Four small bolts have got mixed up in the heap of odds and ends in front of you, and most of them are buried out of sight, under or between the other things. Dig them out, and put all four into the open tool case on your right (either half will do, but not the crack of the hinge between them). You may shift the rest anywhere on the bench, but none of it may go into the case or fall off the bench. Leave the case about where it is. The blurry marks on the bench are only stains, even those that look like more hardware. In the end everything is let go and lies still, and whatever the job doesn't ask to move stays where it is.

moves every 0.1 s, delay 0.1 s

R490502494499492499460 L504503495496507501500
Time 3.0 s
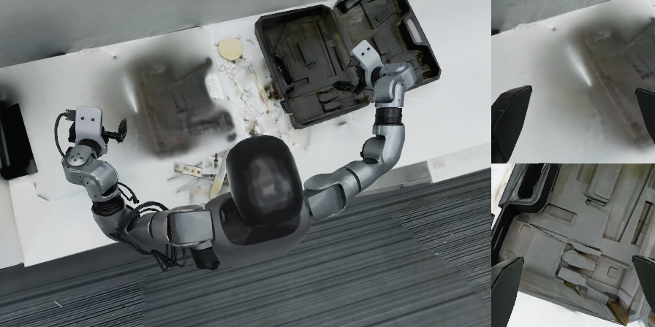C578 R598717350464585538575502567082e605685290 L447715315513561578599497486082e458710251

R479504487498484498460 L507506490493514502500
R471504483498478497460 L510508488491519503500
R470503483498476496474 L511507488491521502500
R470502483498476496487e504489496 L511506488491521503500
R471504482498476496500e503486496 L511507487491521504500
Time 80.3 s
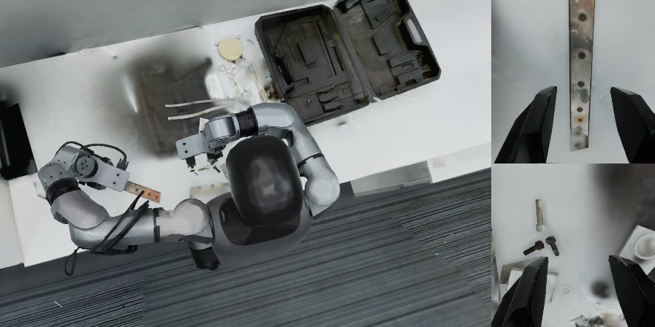C578 R508744301493600499476499597045e545687307 L445740279519598491465498406042e452675251

R497499481
R498499484498499499500
R499499487
R499499490
R499499490e497490500
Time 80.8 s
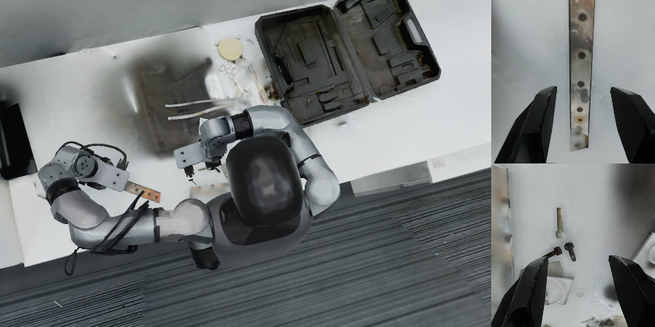C578 R507744295494600499475500597045e542688306 L445740279519598491465498406042e452675251

R499499490e497487501
R499500490
R501501490
R501500495
Re500494501
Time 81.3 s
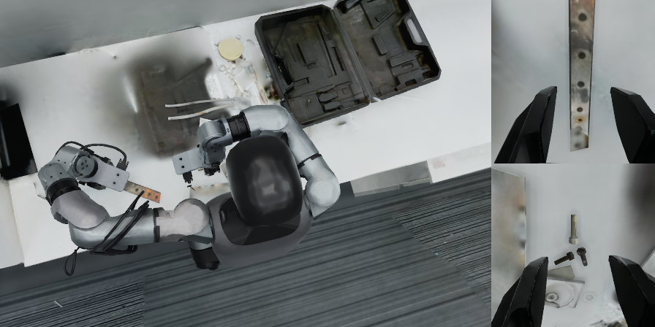C578 R507744292494600498475500597045e541685305 L445740279519598491465498406042e452675251

Re500494501
hold
R501500498
hold
hold
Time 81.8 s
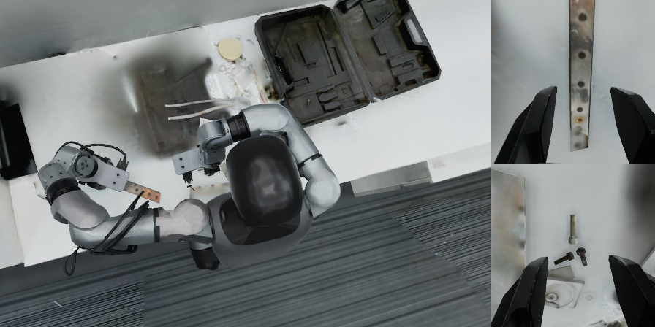C578 R507744292494600499475500597045e541684305 L445740279519598491465498406042e452675251

hold
R499511498500500500477
R498521497500501500477
R497526499500501500488
R498522502
R499518502
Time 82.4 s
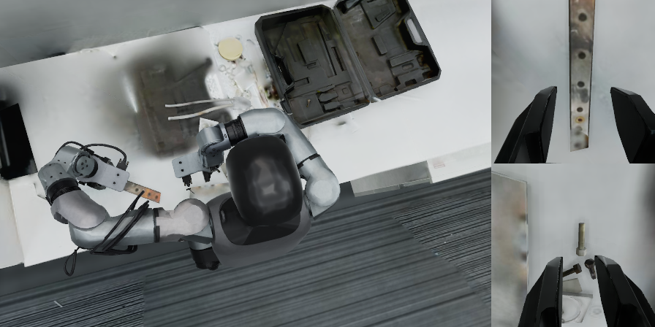C578 R506750290494600497476502597023e540688304 L445740279519598491465498406042e452675251

R500515502
R500513501
R500509501
R500508501
R500509500
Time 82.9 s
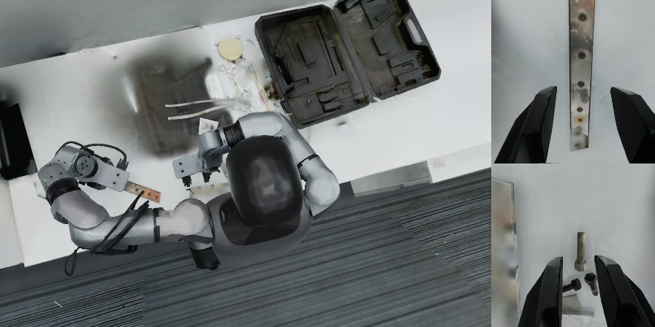C578 R506755290494600498476501597023e540691303 L445740279519598491465498406042e452675251

R500510500
R500509500
R500506501
R500503500
R500503499
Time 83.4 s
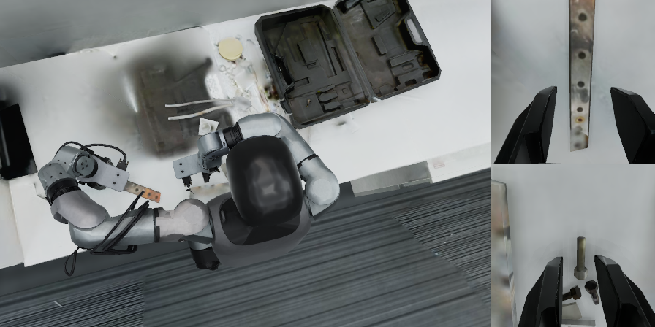C578 R506758291494600497476501597023e540692303 L445740279519598491465498406042e452675251

R500503499
R500503499
R500503499
R500503499
R500503499
R500503499
R500503499
R500503499
R500503499
R500503499
R500503499501500501478
R500503499501500501478
R502503498500500500491
R502503499
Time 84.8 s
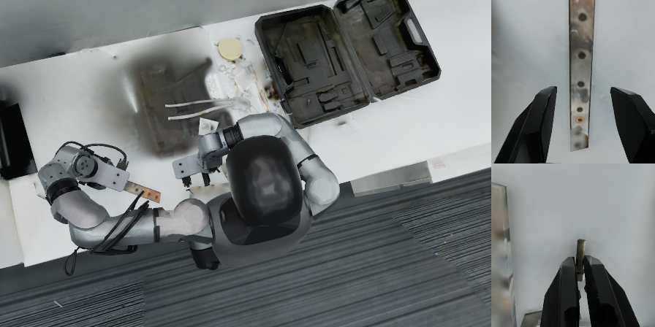C578 R506758291493600498476500597005e540692303 L445740279519598491465498406042e452675251

R502503500
R502503500
R502503500
R502503499
R502503499
R502503500
R502503500
R502503500
R502503499
R502503499
R502503499
R502503500
R502503500
R502503499
R502503499
R502490500
R502476500
R511461503
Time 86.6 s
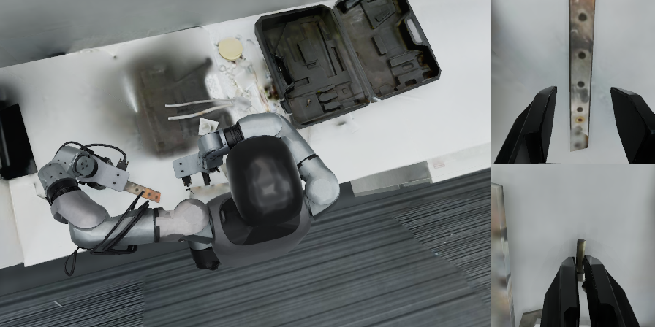C578 R506756291493600499476499597005e541691304 L445740279519598491465498406042e452675251

R520454507498500499496
R530466512
R532480511498498499496e529477514
R534490513499497499496e531480512
R535493513499497499496
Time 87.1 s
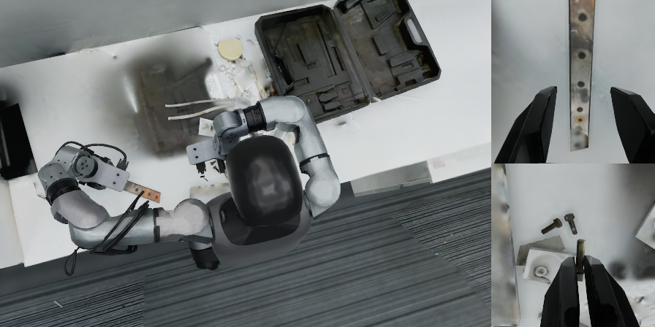C578 R517742298495600499478500598005e551682310 L445740279519598491465498406042e452675251

R535496514
R534495517501498499496
R533493520e534483500
R533493520e534479497
R533495520501498499496
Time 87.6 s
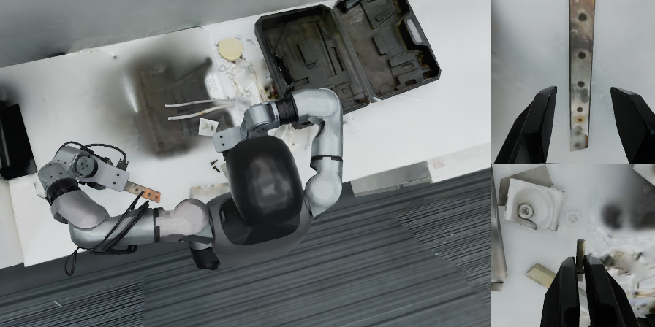C578 R533739306496600498478501598005e567676312 L445740279519598491465498406042e452675251

R533497518
R534496520
R534496521
R534496520501497499496
R534497521501497498496
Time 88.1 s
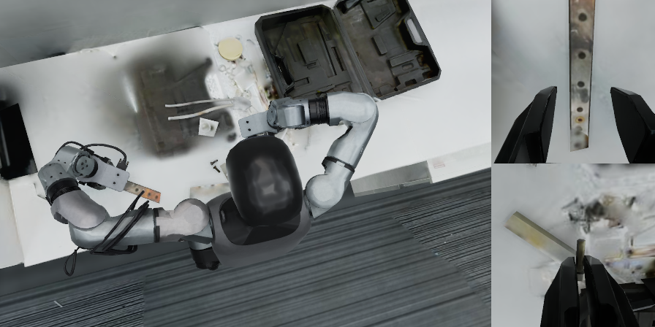C578 R549736314497600498479501598005e583668307 L445740279519598491465498406042e452675251

R535498521501498498496
R535499522
R536499523
R537500523502498498496
R537500523502498498496
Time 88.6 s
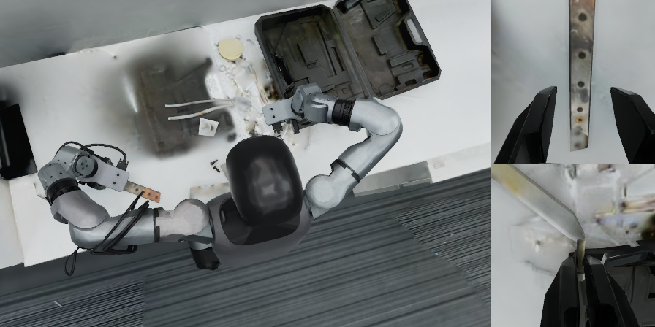C578 R563735322498600498478501598005e593665300 L445740279519598491465498406042e452675251

R538501523501498497496
R539501523
R540504523
R540506522
R539507522
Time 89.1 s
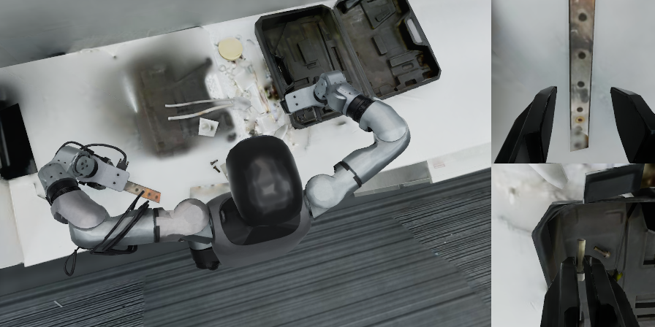C578 R578735332499600499477501597005e598666296 L445740279519598491465498406042e452675251

R531516517501500498496
R521524512
R515526508
R514521508
R511513506
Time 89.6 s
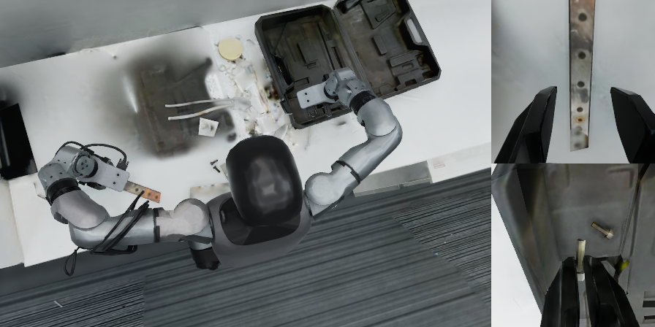C578 R589744338500600498475502597005e597672299 L445740279519598491465498406042e452675251

R508511504
R506511502
R506512501
R506510501
R506509501
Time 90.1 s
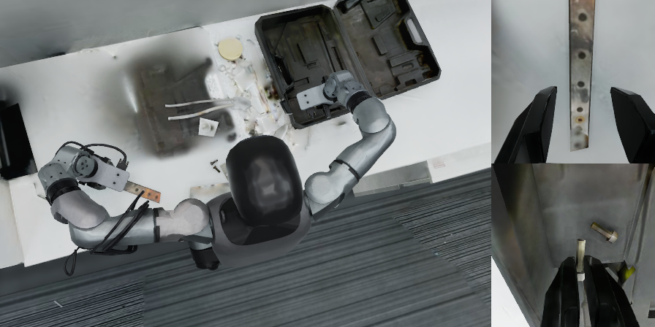C578 R590749339500600499475501597005e596675301 L445740279519598491465498406042e452675251

R506509501e502509499
R506509501e502509499
R505505504
R504501505
R505501502
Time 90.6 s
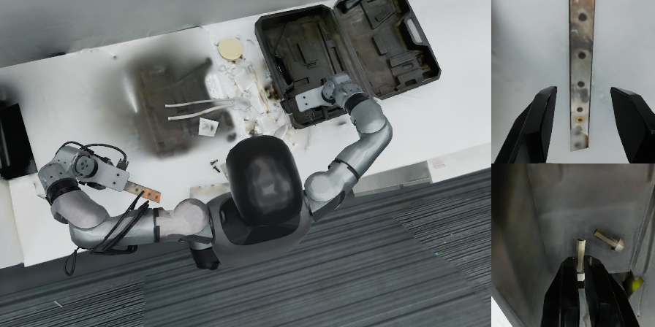C578 R590753339500600499475501597005e595679301 L445740279519598491465498406042e452675251

R505501501
R505501500
R505500500
R505500500
R505500500
R506500501
R506500501
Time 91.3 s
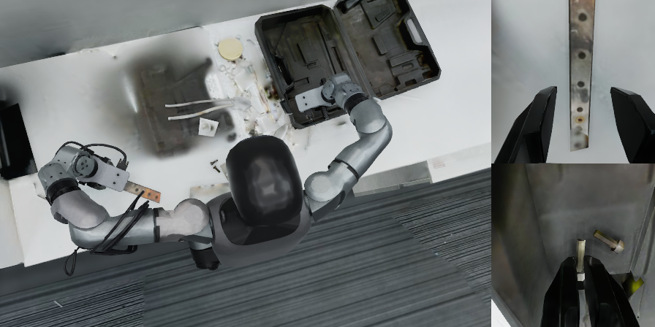C578 R590753339500600499475501597005e595679301 L445740279519598491465498406042e452675251

R506500501
R506500501
R506500501
R505500501
R503500501
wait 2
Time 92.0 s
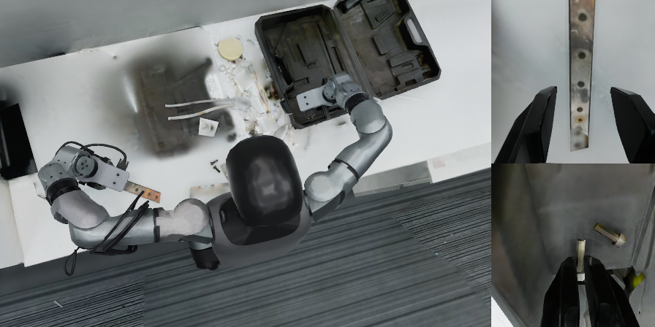C578 R591753339501600500476501597005e595679301 L445740279519598491465498406042e452675251

hold
hold
R500500499500500499514
R500500499500500499514
R500500499500500500510
hold
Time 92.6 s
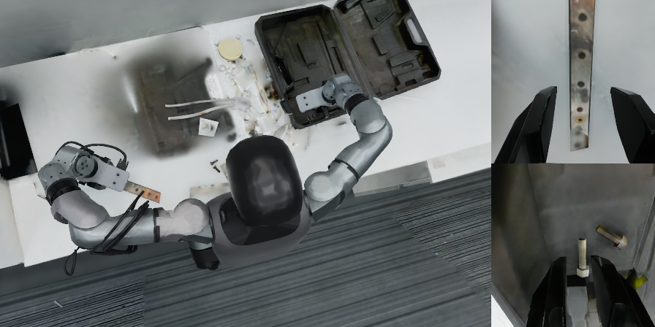C578 R591753339501600499476501597017e596679301 L445740279519598491465498406042e452675251

hold
hold
R500482501
R500465501
R494458497499493500500
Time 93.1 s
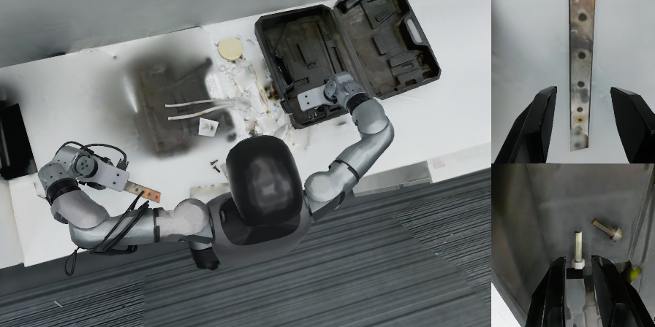C578 R592751339501600500476500597018e596678301 L445740279519598491465498406042e452675251

R489462493498486500500
R480474487498480500500
R473484483498477501500
R468495480498475501500
R467500481499475501500
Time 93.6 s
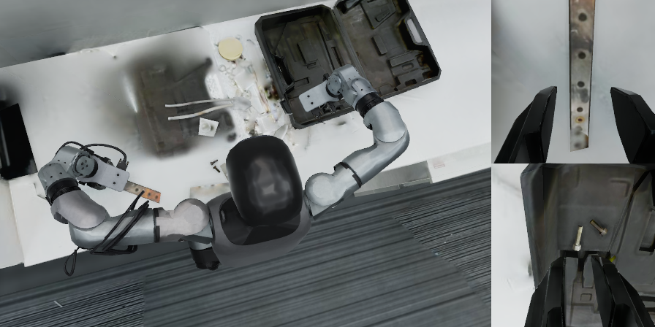C578 R587736336501600500460500592018e599669296 L445740279519598491465498406042e452675251

R467502481499475501500
R467502481499475501500
R467502481499475502500
R466503481500475502500
R466503481500475502500
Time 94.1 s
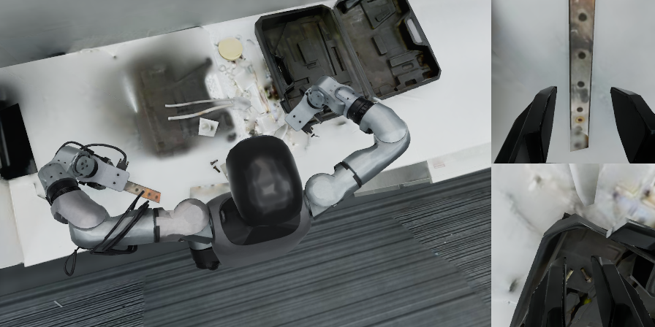C578 R573737327500600497428502569018e599668296 L445740279519598491465498406042e452675251

R466502481500475501500
R467502481499475501500
R467502481499476501500e491508512
R468502480499476501500e489509512
R468502481500476501500
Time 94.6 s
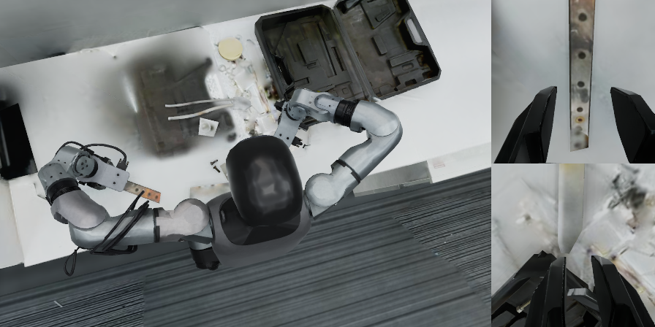C578 R559739318500600495408502539018e595670300 L445740279519598491465498406042e452675251

R468501482500476501500
R468502481499476500500
R469501481499476500500
R470501481500476501500
R471501481500476501500
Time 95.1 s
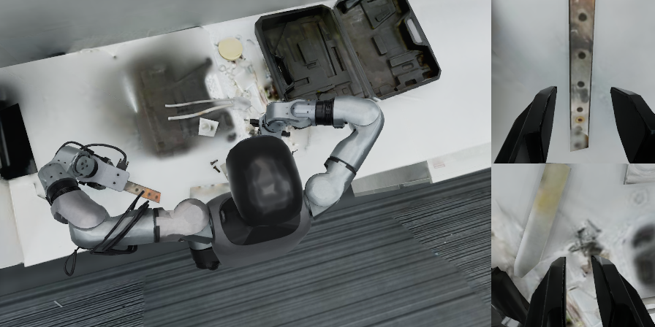C578 R545741310501600494400502505018e586673307 L445740279519598491465498406042e452675251

R470502480499476500500
R470502480499476500500
R470501481499477500500
R471501482499477500500
R470501482499477500500e466510504
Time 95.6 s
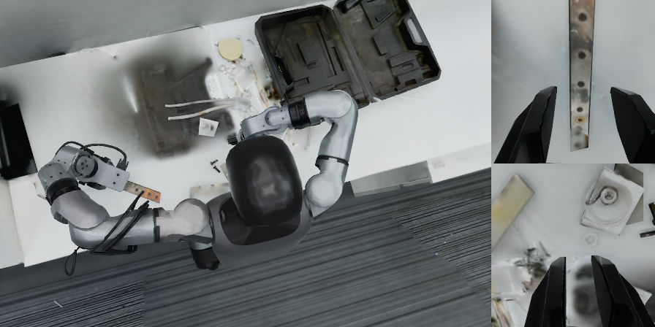C578 R532742301504600492405501469018e573676312 L445740279519598491465498406042e452675251

R481500489500485500500e479507502
R483500490500487501500
R484500489500486500500
R481500487500485500500
R487499493500490501500
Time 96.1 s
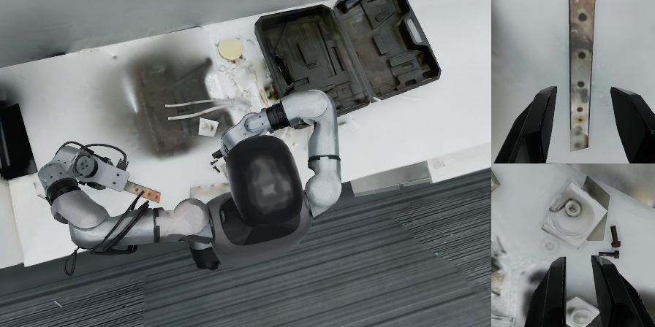C578 R523743295506600492415501447018e562679312 L445740279519598491465498406042e452675251

R490499494500492501500
R490499493499492501500
R489499492499491500500
R490499494500492500500
R491498494500493501500
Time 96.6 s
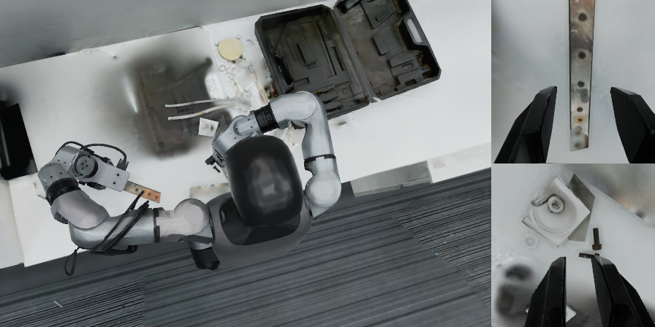C578 R519744293507599493422501438018e556680312 L445740279519598491465498406042e452675251

R492498494500493501500
R491499493500493501500
R493499494500494500500
R495498496500496500500
R497498498
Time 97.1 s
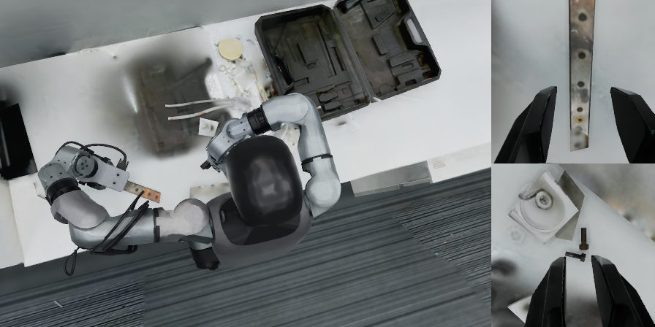C578 R516744291508599494427501431018e552680311 L445740279519598491465498406042e452675251

R498498497
R498498497
R499498496
R499498497
R498498497
R498498497
R498498497
R499498497
R498498497
R498498497
R498498497
R495509497
R492518497
R492523498
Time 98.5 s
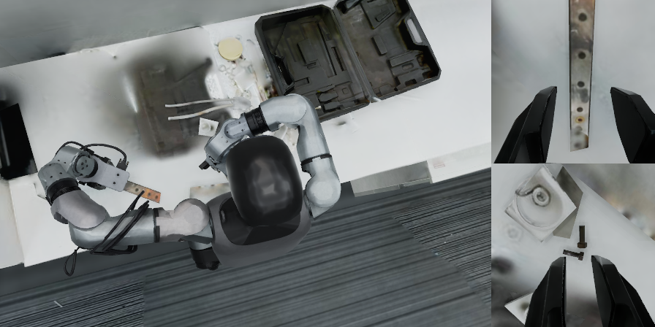C578 R515746291508599494428501431018e551681310 L445740279519598491465498406042e452675251

R496521500
R498517500
R500514498
R500511497
R500508497
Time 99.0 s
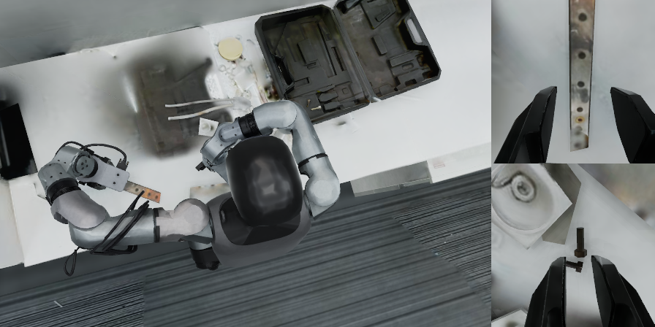C578 R513754292507600495427502431018e548686309 L445740279519598491465498406042e452675251

R500507497
R500508496
R500508495
R500508496
R500505496
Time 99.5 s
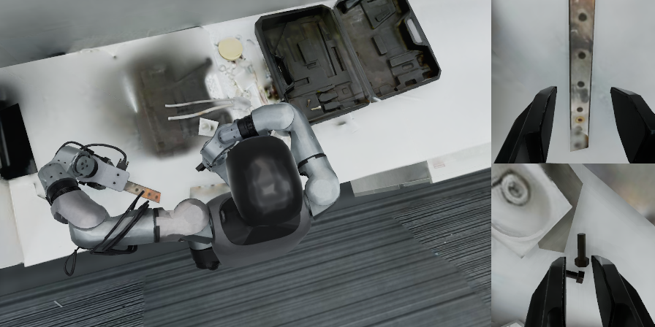C578 R513757292508600495427502431018e548689308 L445740279519598491465498406042e452675251

R500502496
R501502495
R501502495
R501502495
R501502495
R501502495
R501502495
R501502495
R501502495
R501502495
R501502495
R501502495
R501502495499499500482
R501502495499499500482
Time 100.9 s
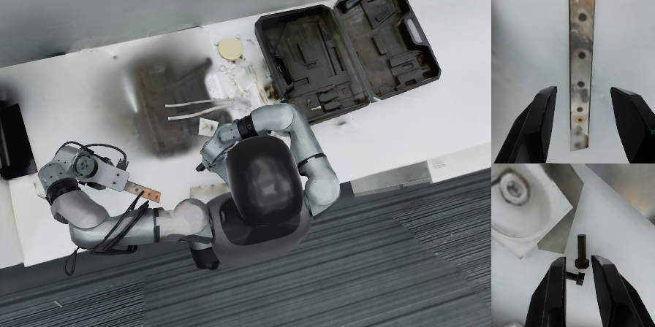C578 R513758292508600494428502431018e547689308 L445740279519598491465498406042e452675251

R502502496499499499491
R502502496499499499491
R502502496499499499491
R502502496
R502502496
R502502496
R502502496
R502502496
R502502496
R502502495
R502502496
R502502496
R502502495
R502502495
R502502496
R502502495
R502488496
R502474496499500500491
R509459500499508501491
R516453505499515502491
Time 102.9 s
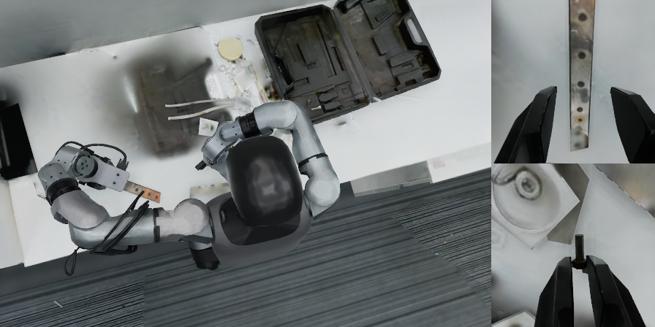C578 R514753293507600495426502433010e550686309 L445740279519598491465498406042e452675251

R524464510499516501491
R527478510499514501491
R528487512499512501491
R529490515499512501491
R529491516499512501491
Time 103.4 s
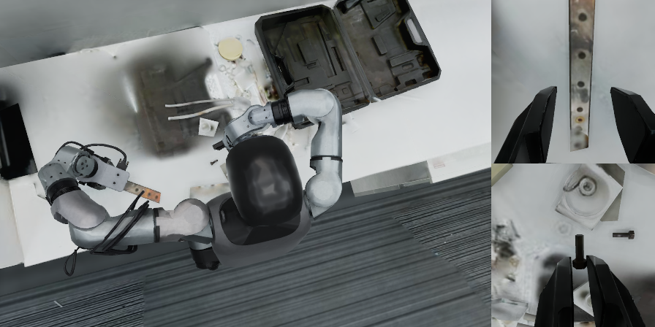C578 R526741303505600496411502455010e567677312 L445740279519598491465498406042e452675251

R529492515499512501491
R529493515499512501491
R530493516499512501491
R529494516499511500491
R530494517499512500491
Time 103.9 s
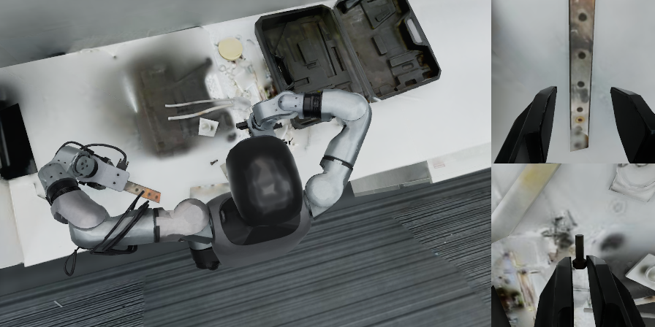C578 R541737313503600497403502476010e582673309 L445740279519598491465498406042e452675251

R530495518499513500491
R530496518500513501491
R529498519500513501491
R530499520500513501491
R530499522500513500491
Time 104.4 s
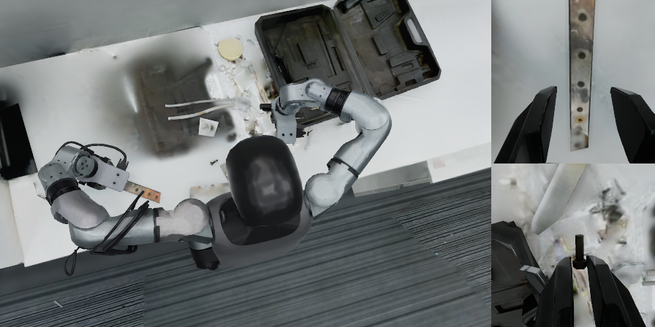C578 R555735323501600498400501498010e591670304 L445740279519598491465498406042e452675251

R531500522500513500491
R531500523500514500491
R532500522500514500491
R531502523501514500491
R531505523501515501491
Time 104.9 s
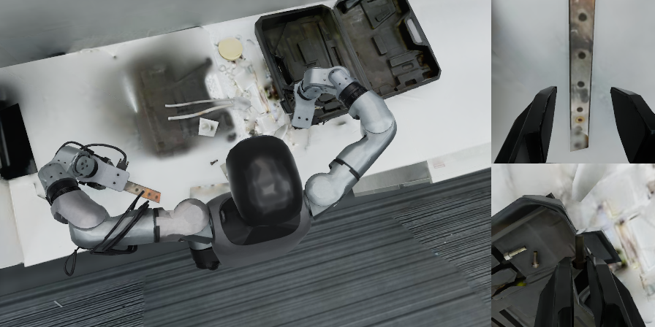C578 R568735333502600499402502518010e593671302 L445740279519598491465498406042e452675251

R531506523501515500491e497514505
R524516517501512500491
R514522513502510501491
R508523511502507500491
R506520509502507500491
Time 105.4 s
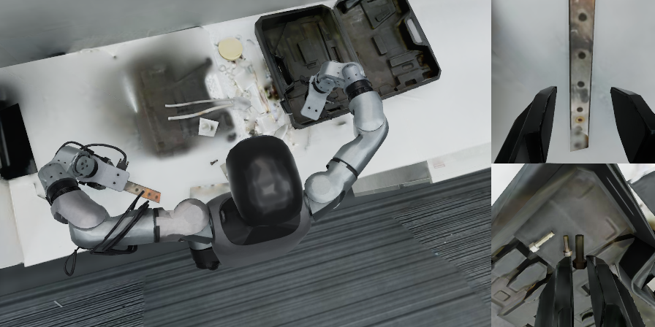C578 R581742341502600499408502538010e592677304 L445740279519598491465498406042e452675251

R504512506501504500491
R503510503
R501511502
R501512500
R502510500
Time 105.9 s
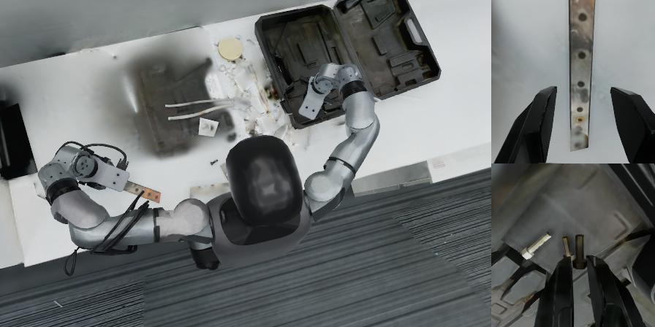C578 R582748343501600500410501543010e590682306 L445740279519598491465498406042e452675251

R501509500
R501509499
R501509499
R501508499
R501505499
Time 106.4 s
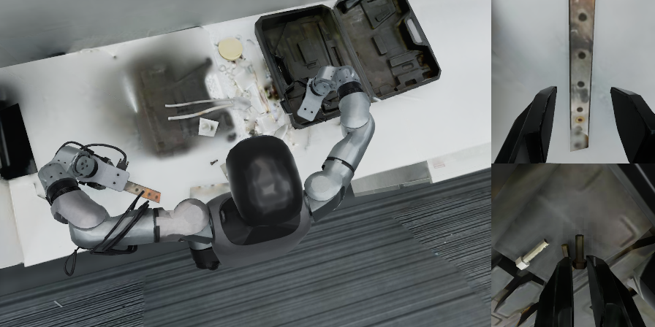C578 R582752343501600500410500543010e588684306 L445740279519598491465498406042e452675251

R501502499
hold
hold
hold
hold
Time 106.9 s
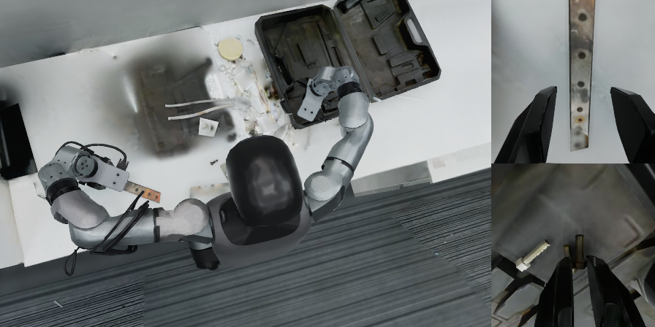C578 R583753343501600500410501543010e588685306 L445740279519598491465498406042e452675251

hold
hold
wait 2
R499500500500500500514
R499500500500500500514
R499500500500500500511
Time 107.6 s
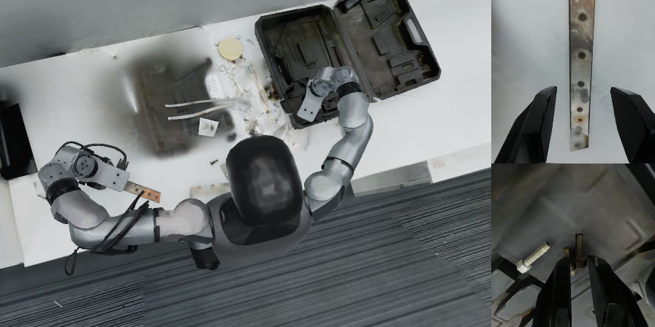C578 R583753343501600500410501543017e588685306 L445740279519598491465498406042e452675251

hold
hold
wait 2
R500482500
R500465500
R488454494500504501500
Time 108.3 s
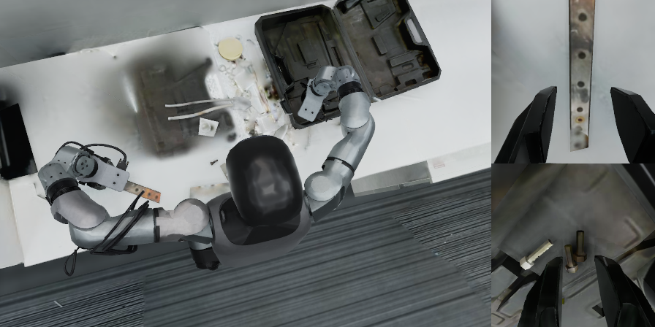C578 R583750343502600500410502543023e589683306 L445740279519598491465498406042e452675251

R476454488499507502500
R465472480498508503500
R460490477498508503500
R460500476499509502500
R461501478500509502500
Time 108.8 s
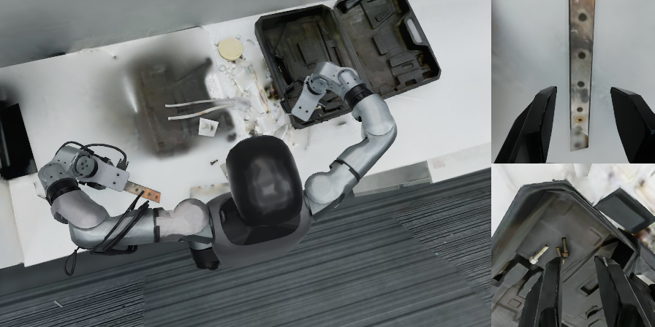C578 R574737336501600498415502552023e595673301 L445740279519598491465498406042e452675251

R461501478501509502500
R463502479501510502500
R462502479501510502500
R462501479500509502500
R462501479501509501500
